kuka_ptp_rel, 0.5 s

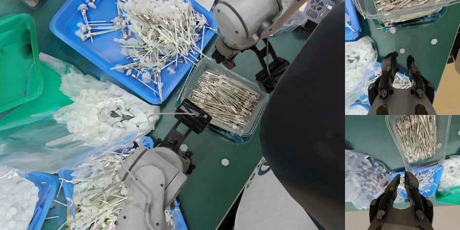R joints 37 -43 -57 -127 -96 -53 1, 280 -216 129, 0 0 -100, 28 96 0, 11. L joints 55 -61 -24 -110 53 -25 -70, 254 2 48, -1 -38 -93, -100 2 0, 23. Camera 200 111 1078, 11 -16 -98, -82 -57 0

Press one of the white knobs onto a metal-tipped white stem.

R: PTP_REL {A1 1.81, A2 -1.95, A3 -2.28, A4 -0.02, A5 1.76, A6 2.35, A7 0.34}
R: GRIP(10.4)
L: PTP_REL {A1 0.40, A2 -1.30, A3 1.14, A4 2.79, A5 2.18, A6 -0.12, A7 2.34}
L: GRIP(22.7)
